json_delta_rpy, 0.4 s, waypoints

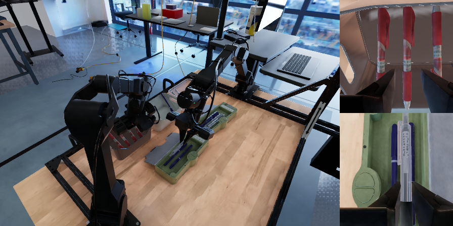R 6 113 88, -1 49 -87, 100 1 -1, 10. L 221 187 95, 34 -2 -94, 6 100 0, 24. Camera -258 517 629, 49 -59 -64, -77 -63 0

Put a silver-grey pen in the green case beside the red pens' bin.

{"right": {"position": {"x": -1.5, "y": 2.7, "z": -0.1}, "rotation": {"roll": -0.1, "pitch": 0.0, "yaw": -0.1}, "grip": 0.00}, "left": {"position": {"x": -0.4, "y": 0.4, "z": -0.6}, "rotation": {"roll": -0.2, "pitch": 0.0, "yaw": 0.0}, "grip": 0.31}}
